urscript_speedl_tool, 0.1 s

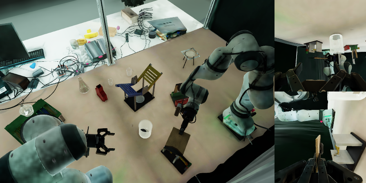R 266 999 429, -51 -1 -86, 0 100 0, 5. L -136 983 369, 93 35 10, -10 0 99, 88. Camera 1154, 0 80 60, 100 0 0

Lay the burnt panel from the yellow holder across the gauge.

speedl(in_tool([0.002, -0.003, 0.001, 0.00, 0.00, 0.00]), a=5) # right
rq_move(254) # right
speedl(in_tool([0.000, 0.000, 0.000, 0.00, 0.00, 0.00]), a=5) # left
rq_move(0) # left
